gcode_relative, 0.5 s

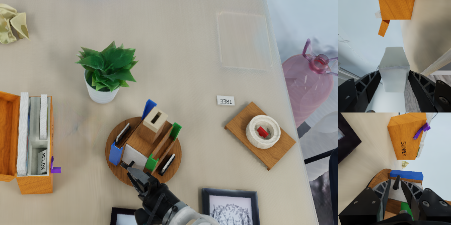R 401 40 66, 76 57 -30, 24 18 95, 25. L 135 369 73, 78 63 0, 0 0 -100, 54. Camera 11 193 1170, 45 -21 -87, -9 -98 19

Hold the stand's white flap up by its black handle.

T1 G91 G1 X-1.1 Y1.7 Z-0.4 A0.3 B0.0 C0.5 S0.0
T2 G91 G1 X0.0 Y0.0 Z0.0 A0.0 B0.0 C0.0 S12.8
